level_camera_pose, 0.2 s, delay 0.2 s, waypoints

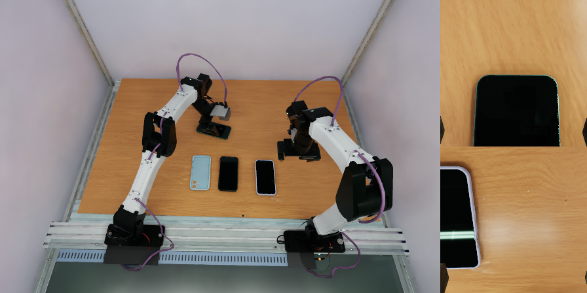R 265 803 447, 4 100 3, 100 -4 -4, 92. L -2 882 659, 56 81 -16, -31 3 -95, 92. Camera 928, 0 85 53, 100 0 0
R566701362504600503600496496092 L500721415556581484469503405092

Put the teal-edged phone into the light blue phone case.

R566701362504600503600496495092 L500727414555582482469501405092
